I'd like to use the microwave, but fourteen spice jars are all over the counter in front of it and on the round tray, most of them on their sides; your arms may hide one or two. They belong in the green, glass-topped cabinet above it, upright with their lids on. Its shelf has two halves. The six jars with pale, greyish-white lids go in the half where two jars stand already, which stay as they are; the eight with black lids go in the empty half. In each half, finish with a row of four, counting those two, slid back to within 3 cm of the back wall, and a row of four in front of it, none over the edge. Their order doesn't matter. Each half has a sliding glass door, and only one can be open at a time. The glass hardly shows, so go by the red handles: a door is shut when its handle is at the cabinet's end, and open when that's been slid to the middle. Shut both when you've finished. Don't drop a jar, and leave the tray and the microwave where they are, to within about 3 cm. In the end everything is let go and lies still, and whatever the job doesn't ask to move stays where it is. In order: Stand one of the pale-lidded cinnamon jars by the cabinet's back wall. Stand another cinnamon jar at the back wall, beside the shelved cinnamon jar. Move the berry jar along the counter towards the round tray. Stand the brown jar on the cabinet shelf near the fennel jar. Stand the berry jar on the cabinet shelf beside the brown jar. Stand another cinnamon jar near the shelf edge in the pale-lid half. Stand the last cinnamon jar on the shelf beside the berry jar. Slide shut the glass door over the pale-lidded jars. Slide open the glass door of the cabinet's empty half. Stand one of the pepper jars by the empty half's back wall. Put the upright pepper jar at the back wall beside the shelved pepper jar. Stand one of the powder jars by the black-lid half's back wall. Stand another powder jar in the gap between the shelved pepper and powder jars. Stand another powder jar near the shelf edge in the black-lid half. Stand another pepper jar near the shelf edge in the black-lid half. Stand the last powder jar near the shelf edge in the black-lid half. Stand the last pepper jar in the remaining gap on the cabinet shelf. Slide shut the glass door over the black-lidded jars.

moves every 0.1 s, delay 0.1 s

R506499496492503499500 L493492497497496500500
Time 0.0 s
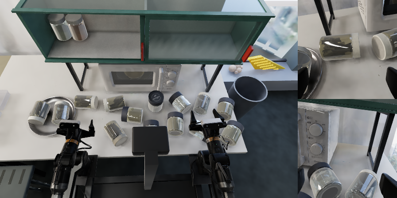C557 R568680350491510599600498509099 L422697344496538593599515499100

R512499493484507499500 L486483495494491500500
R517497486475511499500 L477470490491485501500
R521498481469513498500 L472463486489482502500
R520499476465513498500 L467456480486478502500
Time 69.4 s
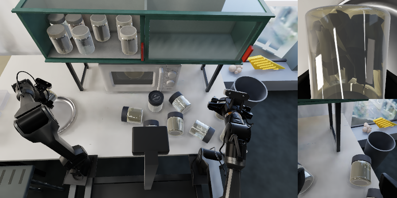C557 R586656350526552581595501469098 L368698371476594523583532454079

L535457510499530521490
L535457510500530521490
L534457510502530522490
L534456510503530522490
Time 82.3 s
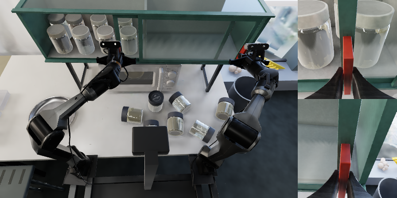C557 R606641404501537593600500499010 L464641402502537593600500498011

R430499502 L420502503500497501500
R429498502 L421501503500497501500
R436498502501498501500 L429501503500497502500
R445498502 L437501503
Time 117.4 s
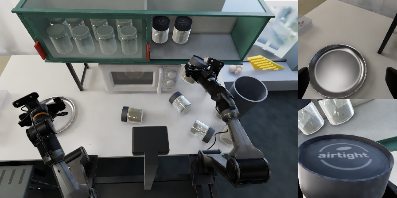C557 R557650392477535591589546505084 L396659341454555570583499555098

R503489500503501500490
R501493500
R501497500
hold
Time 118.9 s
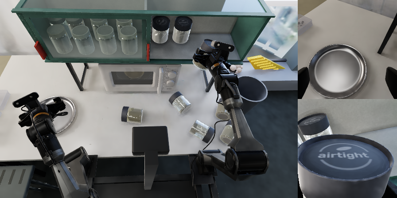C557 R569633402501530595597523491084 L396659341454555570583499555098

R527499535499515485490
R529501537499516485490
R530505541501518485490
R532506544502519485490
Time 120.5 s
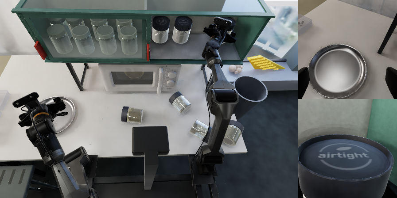C557 R601640454551511585586502449084 L396659341454555570583499555098

R504503499
R504503499
R504503499
R504503499499502498514
R503503499
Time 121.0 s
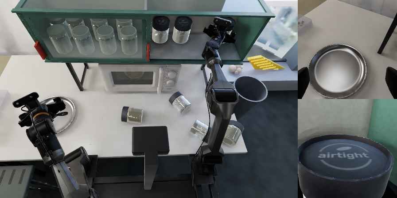C557 R601640454551510585586501449089 L396659341454555570583499555098

R503503499499501499509
R503504499
R503504499
R502504499
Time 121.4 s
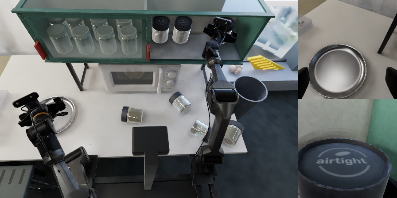C557 R602640454551509585586500448098 L396659341454555570583499555098

R501504500
R500504500
R500503500
R500503500
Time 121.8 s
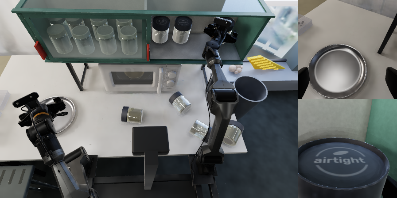C557 R602640454552510585585500448098 L396659341454555570583499555098

hold
hold
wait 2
R493499489
R486499477499501501500
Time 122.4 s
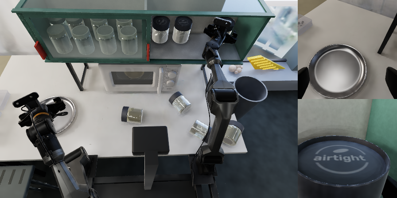C557 R602642453552511585585500448098 L396659341454555570583499555098

R474496463499500501500
R464491454499500502500
R450494450497497506500
R440499449494495509500
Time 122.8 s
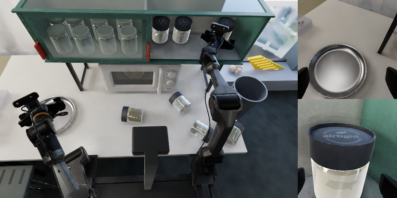C557 R593641439552515584585501447098 L396659341454555570583499555098

R434507450489492513500
R432513451486490514500
R432517451482486513500
R432518451480484512500
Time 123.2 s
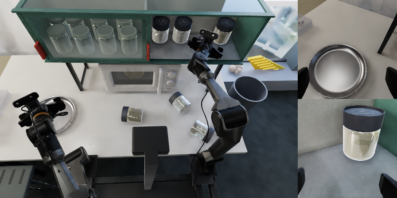C557 R571643421540534585589507455098 L396659341454555570583499555098

R431521452478480508500
R431524453477477506500
R433528457477474500500
R436531461477473496500
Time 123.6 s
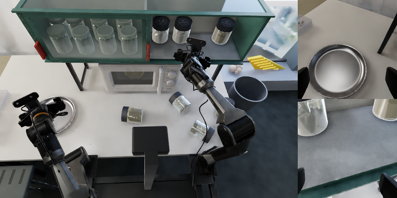C557 R550650405519557580596505474098 L396659341454555570583499555098

R441533465478472491500
R444533468480471488500
R447533471482471487500
R448535473482470486500
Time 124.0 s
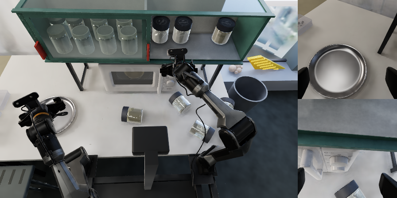C557 R533661392504574568599490505098 L396659341454555570583499555098

R449536475483470485500
R449535475484469486500
R449534475486469486500
R450534475486468487500
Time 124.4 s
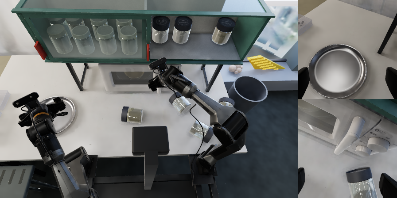C557 R519673383497585552589478540098 L396659341454555570583499555098

R450534474487467488500
R450534473488467489500
R450534473489466489500
R450533472489466490500
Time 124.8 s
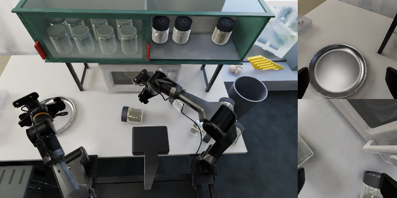C557 R505685374494593537565475572098 L396659341454555570583499555098

R450533472490465491500
R450534471491465492500
R453532472492466494500
R455530472493468495500
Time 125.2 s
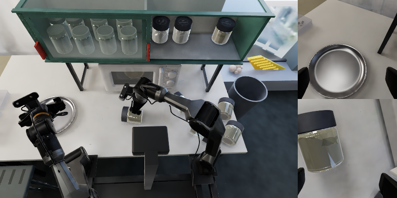C557 R491696365493597524531479593098 L396659341454555570583499555098

R469519481495479497500
R481508490498489500500
R491501496499496501500
R494499498
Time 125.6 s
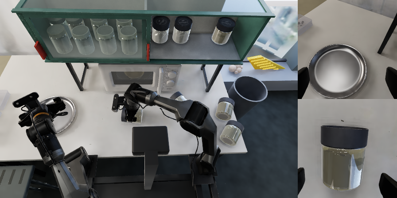C557 R485701360493598518514483598098 L396659341454555570583499555098

R494499498
R494499499
R495500498
R497501498
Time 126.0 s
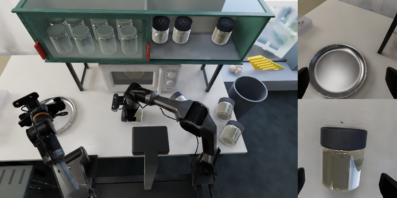C557 R484701360492598519513483598098 L396659341454555570583499555098

R498501499
hold
hold
hold
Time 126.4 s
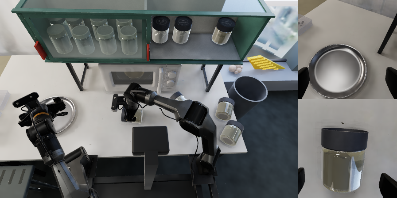C557 R484701360492598518513483598098 L396659341454555570583499555098

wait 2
R496513503499500498500
R494526505497500496500
R494538506496500494500
R495543507495500493500
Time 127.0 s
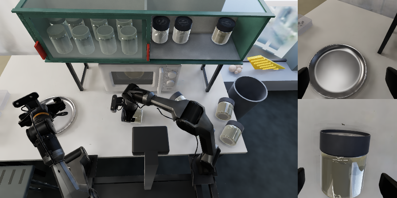C557 R482708361496599515512485598098 L396659341454555570583499555098

R497538507497500496500
R498533506
R499523506
R501517505
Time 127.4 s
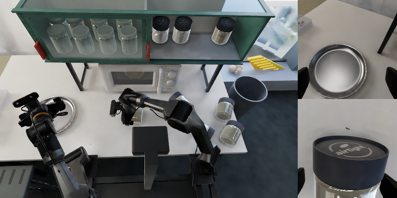C557 R481719362499599513510487599098 L396659341454555570583499555098

R503511504
R505506504
R505503503
R505503503
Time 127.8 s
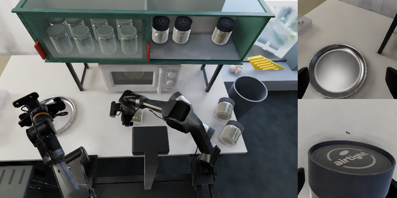C557 R480721362499599513510487599098 L396659341454555570583499555098

R505502503
R505502503500501499460
R504502502500501499460
R503501501500501499460
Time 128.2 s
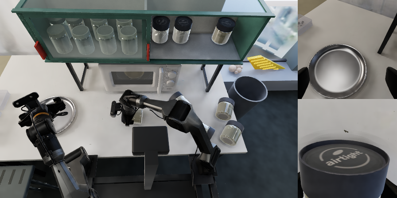C557 R481722363499599513511487599085 L396659341454555570583499555098

R502501500500501500460
R502494500500501500460
R502487501
R505474502501502501490
R507460504502503502490
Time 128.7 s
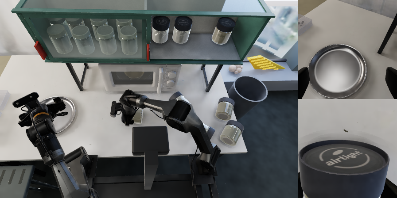C557 R482721363500599512512488599085 L396659341454555570583499555098

R516443510504508508490
R524432515506513512490
R533427520508518517490
R538428522510520519490
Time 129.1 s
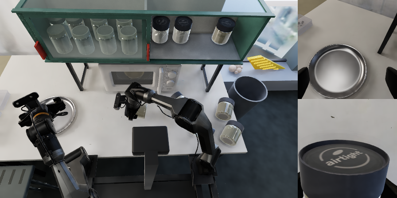C557 R489704367493598517524485596085 L396659341454555570583499555098

R540430523512521521490
R540431524514521522490
R539432523516521523490
R539432523517520523490
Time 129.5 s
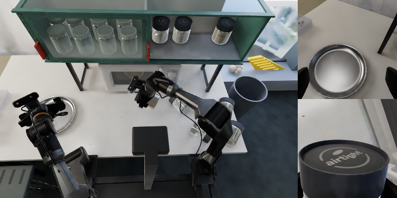C557 R504684375479592532550481584085 L396659341454555570583499555098

R537435522518519522490
R536436522519518522490
R536438523520518521490
R537438524522518521490
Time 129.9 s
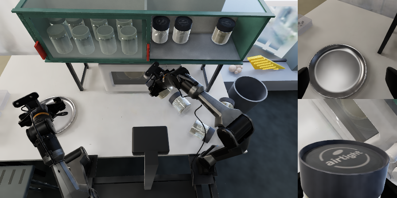C557 R517667383470579553571481568085 L396659341454555570583499555098

R534441523521516519490
R532444521521515517490
R519458513515509512490
R507471507510504508490
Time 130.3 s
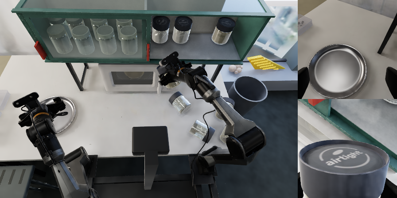C557 R528655390469564571585485551085 L396659341454555570583499555098

R501480503507501504490
R499483501505500503490
R498482501505500503490
R498482501506500503490
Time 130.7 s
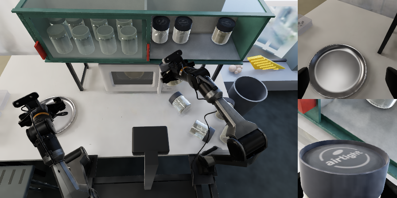C557 R529654391469563572585485550085 L396659341454555570583499555098

R498483501505500503490
R498486501504500502490
R499492500
R499497500
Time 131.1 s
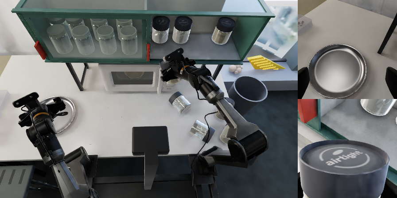C557 R528650391468559574586485549085 L396659341454555570583499555098

hold
hold
hold
R510490506504504503490
R521479512508509507490
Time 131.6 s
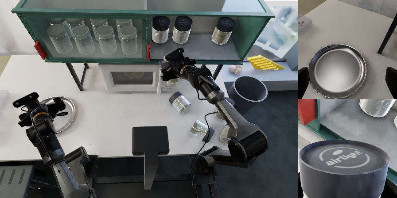C557 R528650391468558575586485548085 L396659341454555570583499555098

R536467521515513511490
R546460527519517513490
R553463534521518513490
R555468538521518512490
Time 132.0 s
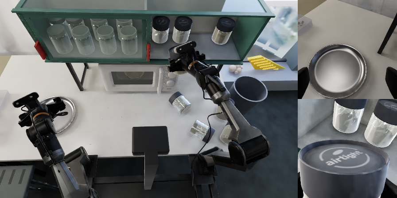C557 R541637400476538589595491530085 L396659341454555570583499555098

R556480545520516510490
R556490552519515508490
R555503557517513506490
R554510559515511506490
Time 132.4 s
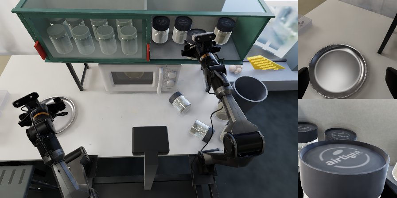C557 R559630417490513599599496511085 L396659341454555570583499555098

R546514556512508505490
R538513553510506503490
R525508550507504501490
R516505548505502500490
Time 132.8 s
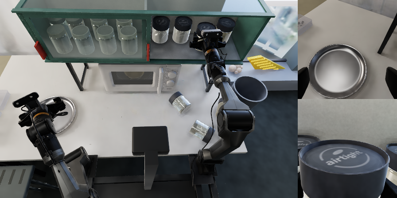C557 R571635436498502600600500502085 L396659341454555570583499555098

R509504542503502501490
R507505536
R505508528
R504510522
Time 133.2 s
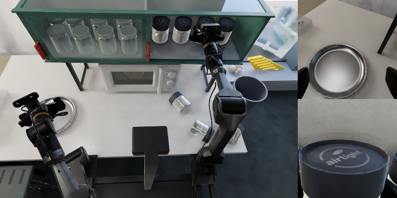C557 R572636449499498600600501501085 L396659341454555570583499555098

R503512514
R503513508
R502509504499500500505
R502505502
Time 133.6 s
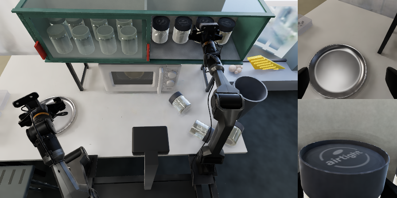C557 R573639453499499600600501501085 L396659341454555570583499555098

R502504501
R502504501
R503504501
R503504501500501500514
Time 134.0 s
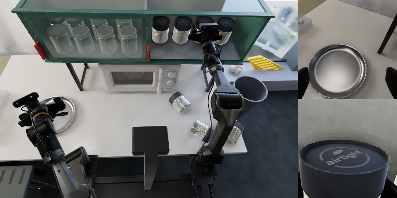C557 R572639453498499600600501502085 L396659341454555570583499555098

R503504501
R502505501499500500509
R502508501
R503508501497501501500
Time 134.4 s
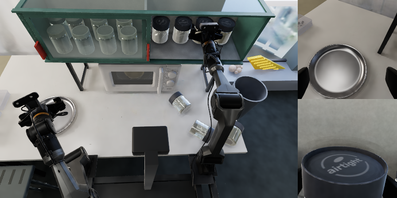C557 R572637453498496600600501502098 L396659341454555570583499555098

R502508501
R501508501
R501506501
R500505501
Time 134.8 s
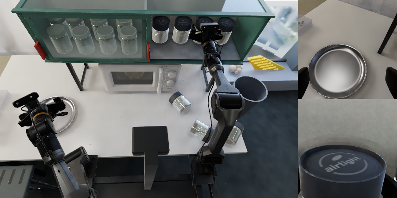C557 R573638453499498600600501501098 L396659341454555570583499555098

R500504501
R500503500
hold
hold
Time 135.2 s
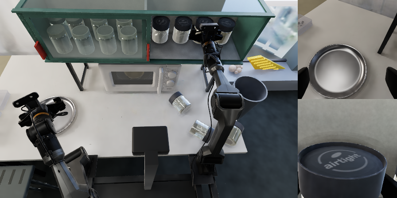C557 R573639453499499600600501501098 L396659341454555570583499555098

hold
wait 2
R500499487
R500499474
R501496457499501500500
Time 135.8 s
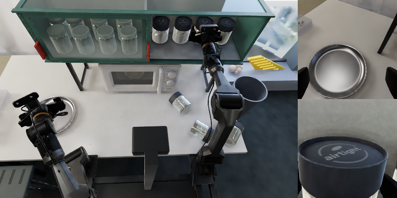C557 R573643450499502600600501501098 L396659341454555570583499555098

R503489445500501501500
R512493436493505503500
R520500431487508505500
R526512431480510508500
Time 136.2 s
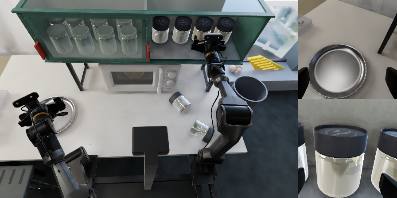C557 R576642430503510599600503496098 L396659341454555570583499555098

R529521432476511509500
R527525440476510509500
R525526448478509508500
R522525457480508507500
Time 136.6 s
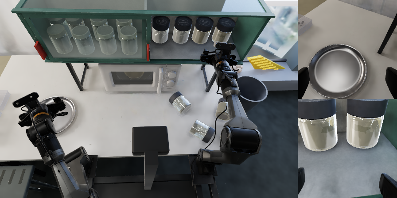C557 R586649410513537592598509483098 L396659341454555570583499555098

R519525463481507505500
R518527468481506504500
R518528470481505503500
R519530473480505502500
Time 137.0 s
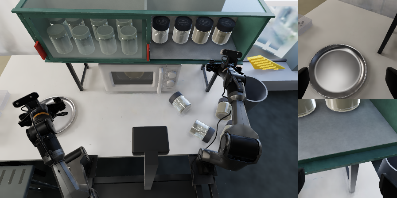C557 R593658399517558580596509473098 L396659341454555570583499555098

R519531475480504502500
R523537476477504503500
R526545477473505504500
R528552476469505506500
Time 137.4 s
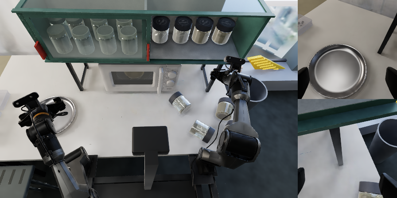C557 R600671391518577561594504467098 L396659341454555570583499555098

R528555475468505508500
R529556474467504509500
R530555474468504509500
R527549475471503509500
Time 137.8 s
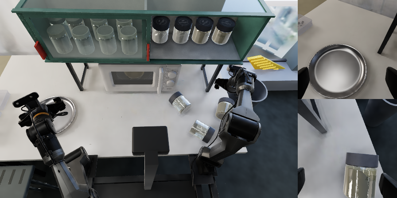C557 R609690383511595528592501461098 L396659341454555570583499555098

R524544477475503509500
R516526485484502505500
R509511492492500502500
R505501497
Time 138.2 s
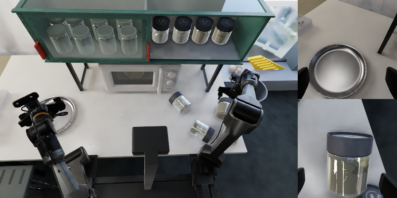C557 R614701378504600507591500458098 L396659341454555570583499555098

R504497498
R503498498
R503498498
R503499499
